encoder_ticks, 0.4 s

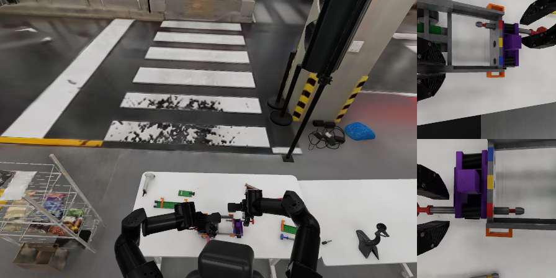R joints -89 -29 127 -84 -45 41 31, 462 -213 59, 1 -2 -100, 100 -3 1, 32. L joints -66 36 -97 -100 38 38 -26, 380 -9 87, -2 -51 -86, -100 4 0, 12. Camera -95 78 1398, 69 -4 -72, -2 -100 3
1034,1721,3497,1094,1537,2512,2404,32,1296,2456,945,912,2482,2475,1750,12

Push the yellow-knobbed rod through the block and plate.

975,1691,3505,1034,1559,2520,2397,33,1296,2456,945,912,2482,2475,1750,0
